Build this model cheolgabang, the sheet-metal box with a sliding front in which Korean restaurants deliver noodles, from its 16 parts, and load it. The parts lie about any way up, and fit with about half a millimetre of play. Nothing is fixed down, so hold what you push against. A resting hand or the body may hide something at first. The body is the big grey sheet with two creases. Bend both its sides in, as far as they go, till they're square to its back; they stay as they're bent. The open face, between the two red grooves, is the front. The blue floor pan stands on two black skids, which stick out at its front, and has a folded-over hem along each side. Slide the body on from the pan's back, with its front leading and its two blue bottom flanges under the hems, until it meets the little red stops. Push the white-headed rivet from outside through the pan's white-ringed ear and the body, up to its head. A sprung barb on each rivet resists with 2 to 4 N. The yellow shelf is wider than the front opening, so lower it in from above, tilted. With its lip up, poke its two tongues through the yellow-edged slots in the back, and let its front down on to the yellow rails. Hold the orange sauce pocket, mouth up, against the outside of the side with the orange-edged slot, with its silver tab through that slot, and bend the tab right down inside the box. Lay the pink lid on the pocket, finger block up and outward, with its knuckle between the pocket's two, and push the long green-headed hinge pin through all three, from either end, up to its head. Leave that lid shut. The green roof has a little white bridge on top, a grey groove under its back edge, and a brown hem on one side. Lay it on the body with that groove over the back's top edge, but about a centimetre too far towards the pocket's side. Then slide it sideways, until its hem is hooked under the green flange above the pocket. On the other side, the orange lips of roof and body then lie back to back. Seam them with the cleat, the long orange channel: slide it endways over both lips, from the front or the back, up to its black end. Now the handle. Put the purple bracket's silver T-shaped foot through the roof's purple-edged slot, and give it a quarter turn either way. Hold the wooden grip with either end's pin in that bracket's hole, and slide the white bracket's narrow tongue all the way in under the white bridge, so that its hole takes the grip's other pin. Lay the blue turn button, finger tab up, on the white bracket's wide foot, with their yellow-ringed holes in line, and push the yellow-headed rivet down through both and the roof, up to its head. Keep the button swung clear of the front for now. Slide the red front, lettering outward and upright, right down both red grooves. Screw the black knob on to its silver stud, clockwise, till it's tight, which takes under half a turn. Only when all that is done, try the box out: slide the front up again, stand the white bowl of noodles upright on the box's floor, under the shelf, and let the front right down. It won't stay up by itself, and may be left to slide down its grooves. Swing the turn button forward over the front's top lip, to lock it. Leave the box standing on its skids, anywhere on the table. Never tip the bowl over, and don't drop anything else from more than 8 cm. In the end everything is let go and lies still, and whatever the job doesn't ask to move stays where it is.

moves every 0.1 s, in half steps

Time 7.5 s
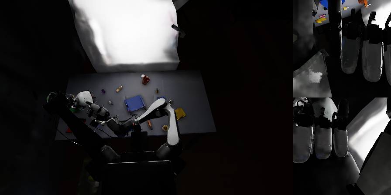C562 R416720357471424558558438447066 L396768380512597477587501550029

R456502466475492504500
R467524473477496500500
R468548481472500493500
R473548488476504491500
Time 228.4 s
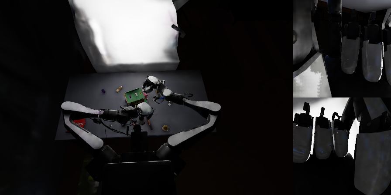C562 R493754405405531494503491400000 L500765349541577451569509571030

R460536508509492496500 L544502472507526490500
R465558504505500496500 L541504478513530490500
R475558507504502492500 L535504483511526492500
R484548502504500495500 L538506474510530490500
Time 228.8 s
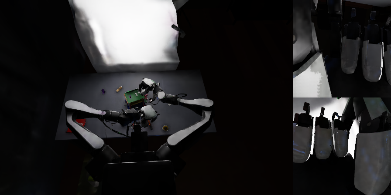C562 R486762405406532491506492401000 L506767345535579450580502559030

R497540502 L540510467513536490500
R508536501505502494500 L540514457514542489500
R509532496504502495500 L539516452514542489500
R508528491504500495500 L528534471506534495500
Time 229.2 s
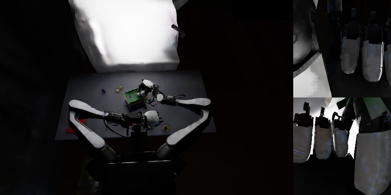C562 R484766405405529493505493400000 L511772339526583450593493536030

R510534487504500492500 L518548491501524502500
R510534487503498490500 L511536502500514500500
R511536484500498490500 L508526507496504501500
R509540483497496490500 L504522512496500501500
